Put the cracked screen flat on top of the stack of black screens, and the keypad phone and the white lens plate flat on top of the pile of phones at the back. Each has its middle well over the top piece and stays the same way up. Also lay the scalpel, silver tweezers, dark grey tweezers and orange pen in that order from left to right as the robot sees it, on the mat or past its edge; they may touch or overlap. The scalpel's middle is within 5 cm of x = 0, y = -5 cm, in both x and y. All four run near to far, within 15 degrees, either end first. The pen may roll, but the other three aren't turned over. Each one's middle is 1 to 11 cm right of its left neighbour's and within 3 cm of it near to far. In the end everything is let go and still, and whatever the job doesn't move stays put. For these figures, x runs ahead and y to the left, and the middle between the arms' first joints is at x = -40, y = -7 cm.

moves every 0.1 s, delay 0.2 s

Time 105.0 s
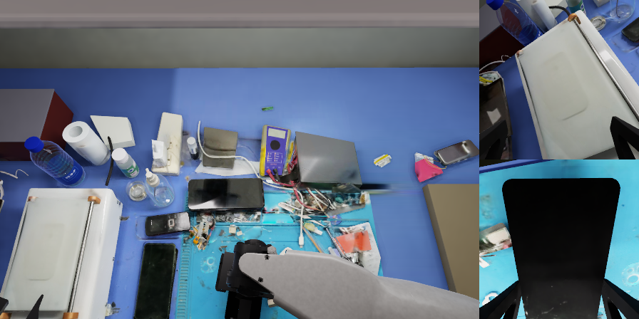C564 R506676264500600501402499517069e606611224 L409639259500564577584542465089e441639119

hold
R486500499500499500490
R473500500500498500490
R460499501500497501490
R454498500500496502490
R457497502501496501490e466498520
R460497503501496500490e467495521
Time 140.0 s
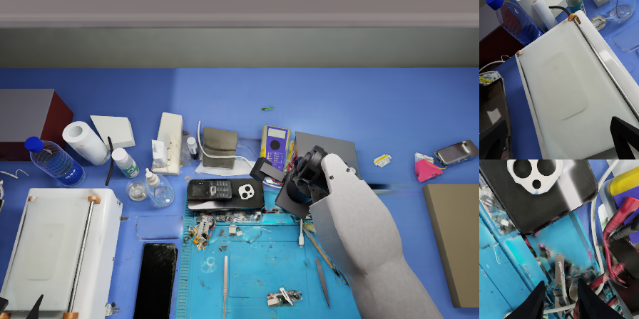C564 R529675305486599507547500589029e574638201 L409639259500564577584542465089e441639119

hold
R499509501501502500500
R497519501501503500500
R494523498
R492521495498501500500e473507490
R495515498e472506491
R493512499
R491508496499499502472
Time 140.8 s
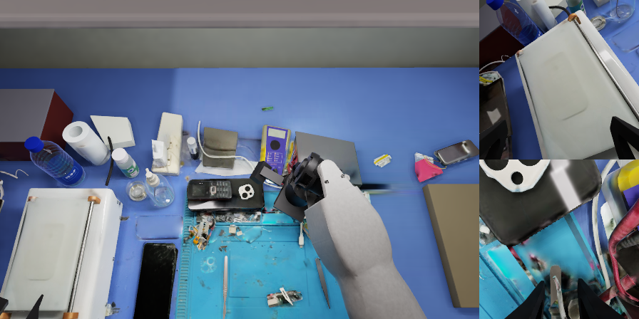C564 R529682306487599509550499587029e569640199 L409639259500564577584542465089e441639119

R498503498500500501472
R502503500500501499486
R501502499500500499492
R501502499500500499492
R501502500500500499492
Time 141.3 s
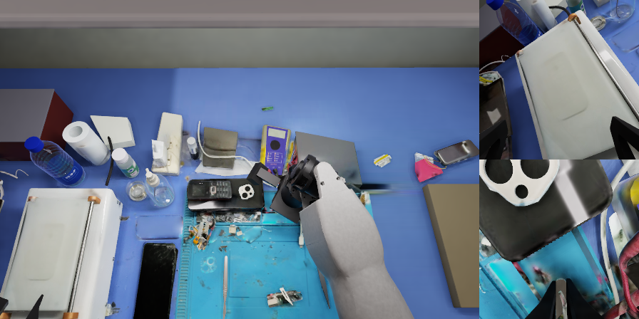C564 R527684306485599508550500587009e563640198 L409639259500564577584542465089e441639119

R497499501
R493495503500499500492
R489495505500499501492e478500501
R484496506501498502492e472500501
R478494500502492506492
R479492491502485509492
R493491490503486510492
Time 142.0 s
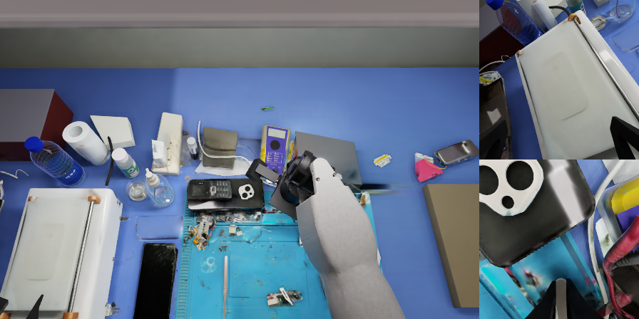C564 R525683308485598509547499588009e559641198 L409639259500564577584542465089e441639119

R501488492504488511492
R499486494505490513492
R494486494505490513492
R485488494503489511492e512500499
R477489495501488508492e512497507
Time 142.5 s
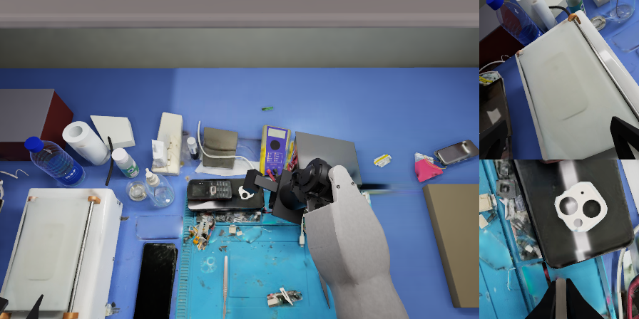C564 R520678304464593509526500597009e560642194 L409639259500564577584542465089e441639119

R476489494500487504492
R481487498501489502492
R484489498501492502492
R487491496501494500492e515496509
R489493494500495497492e520495510
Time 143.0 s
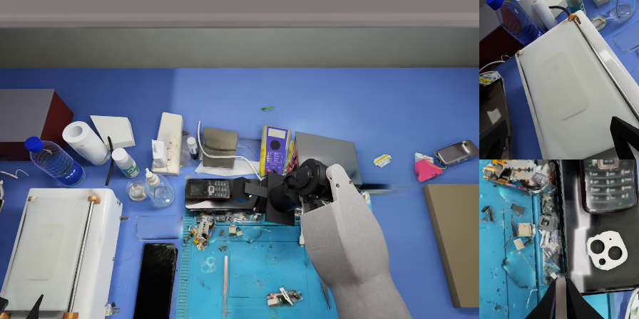C564 R511674300455589503506500600009e563642195 L409639259500564577584542465089e441639119

R496494496500495496492
R502492502501498497492
R498492499501497498492
R493493495501496498492e517495509
R493494495501497498492e520493511
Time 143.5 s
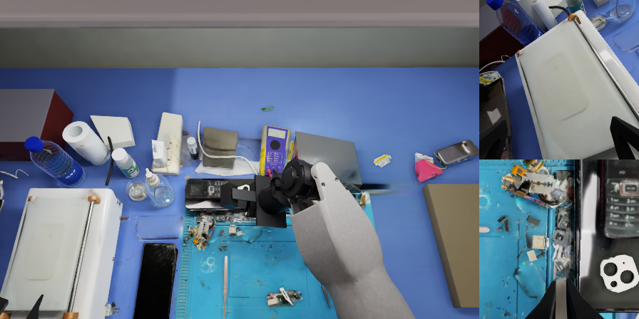C564 R506673297458591499499500600009e568640198 L409639259500564577584542465089e441639119

R501493500501498498492
R506493507
R501495504
R499496501
R499497500
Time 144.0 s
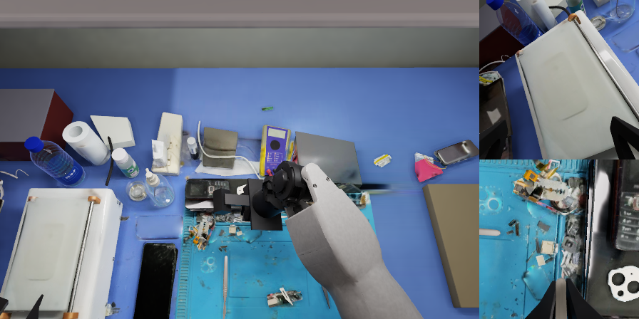C564 R504672295461592498494500600009e573639200 L409639259500564577584542465089e441639119

R499497501
R499497500
R499498500
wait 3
R499500492501492499492
R498500483502485498492
R499500479502482497492
R502500480502482497492e530490508
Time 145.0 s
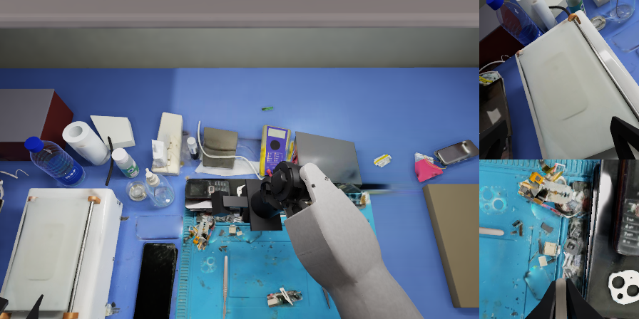C564 R503671293462592496487499599009e574638201 L409639259500564577584542465089e441639119

R502500481503482498492e534488512
R507498484504482497492
R508498488504484497492
R502499482503483497492e522488511
R498500479503481498492e524486513
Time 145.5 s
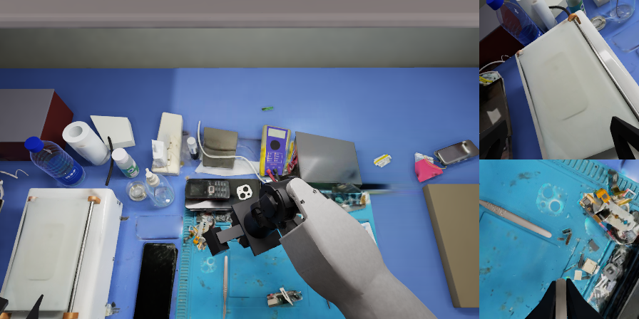C564 R503672282468594488455496589009e585635203 L409639259500564577584542465089e441639119

R502498482503481498492
R507496489504484497492
R502498484503483497492e518485514
R498500478503481498492e520482517
R501498483503481498492
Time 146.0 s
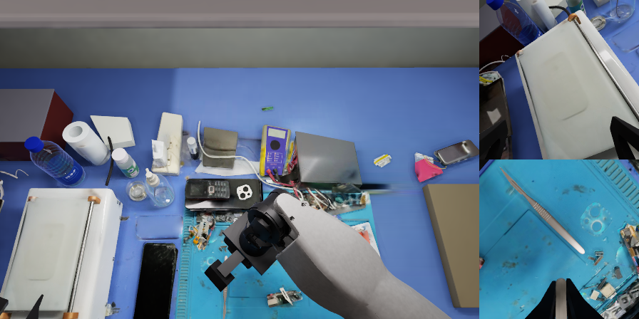C564 R502672272477596483429495570009e593630207 L409639259500564577584542465089e441639119

R505495491504483497492
R501497485504483497492e512484515
R497499479503482498492e514482517
R500498481503482498492
R502495489504483498492
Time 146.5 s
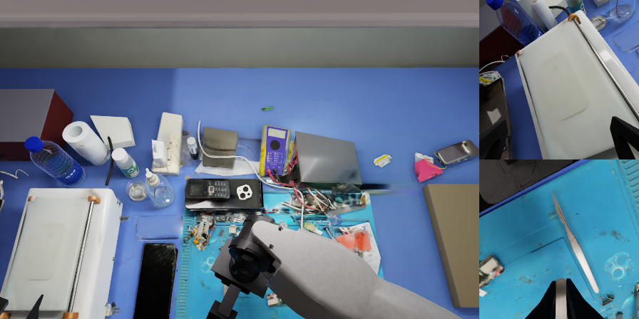C564 R500672260488597481409497542009e599624214 L409639259500564577584542465089e441639119

R501497485503482498492e508483517
R498501480502481498492e507481520
R500500485503481498492
R500505498503490500492
R499515499502497500492e502492509
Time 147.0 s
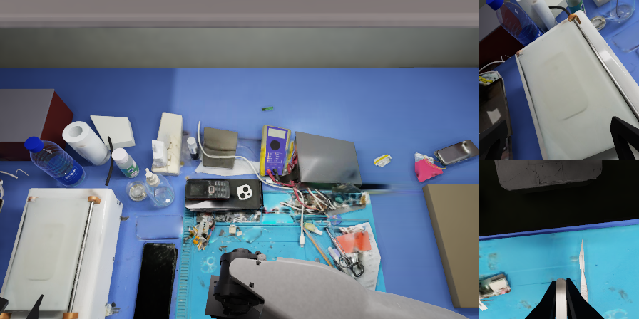C564 R500673249498598482400500509009e602617220 L409639259500564577584542465089e441639119

R500518496e502490510
R502515499
R501508508
R501509506
R500510501e500494507
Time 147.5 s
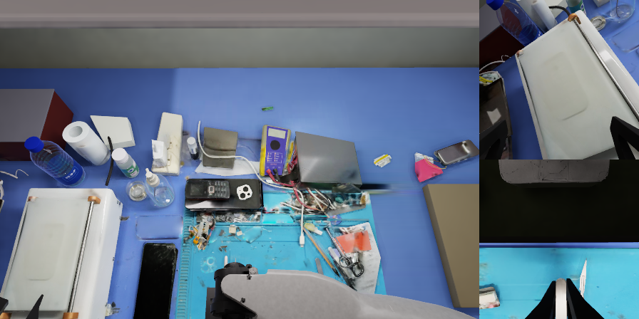C564 R499678247499599484400500502009e603614224 L409639259500564577584542465089e441639119

R500509500e500492508
R500507503
R499504507
R499506503
R499504500500500501518
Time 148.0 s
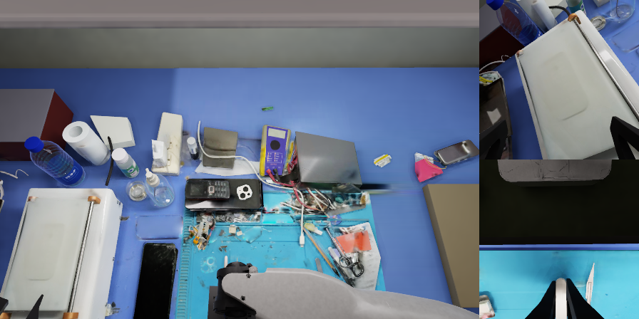C564 R500683248500599484400500502009e603613225 L409639259500564577584542465089e441639119

R498503500500500501518e500495506
R499501500500500500515e500495506
hold
hold
hold
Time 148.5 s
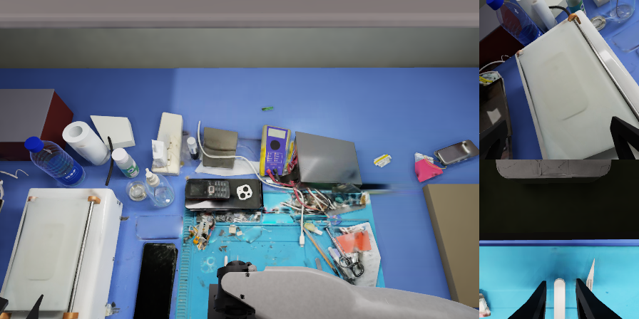C564 R500683249499599485400500502026e603611227 L409639259500564577584542465089e441639119

hold
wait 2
R500486499
R500471500
R511461505501498501500
R524458513503497501500
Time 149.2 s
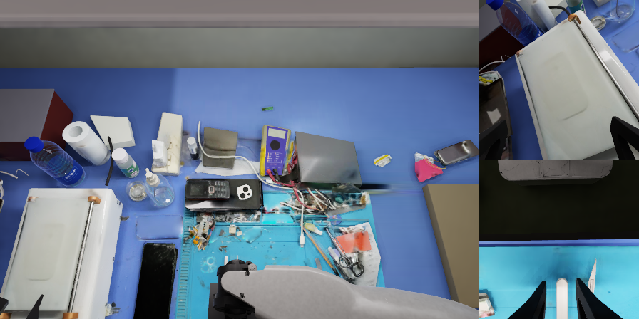C564 R500682248500599484400501503026e604610227 L409639259500564577584542465089e441639119

R538475517504497500500e534469504
R541492516504497499500e534472499
R541500515504497499500
R538499514504497500500
R538499513504496500500
